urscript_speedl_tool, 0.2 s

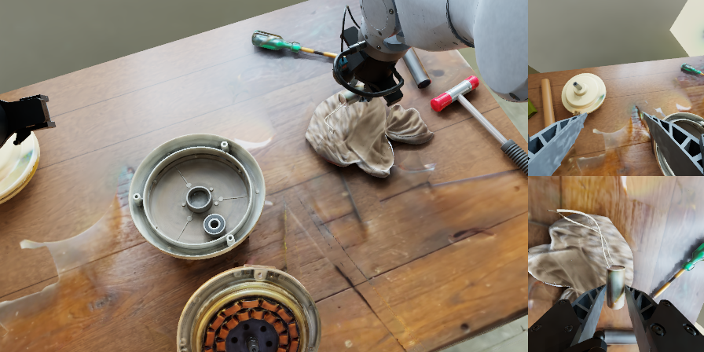R 161 729 548, -9 99 15, -49 -17 86, 25. L -312 545 352, -11 84 53, 97 -3 24, 83. Camera 791, 0 88 47, 100 0 0

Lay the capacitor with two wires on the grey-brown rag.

speedl(in_tool([-0.001, -0.007, 0.057, -0.01, 0.01, 0.01]), a=5) # right
rq_move(214) # right
speedl(in_tool([0.000, 0.000, 0.000, 0.00, 0.00, 0.00]), a=5) # left
rq_move(0) # left
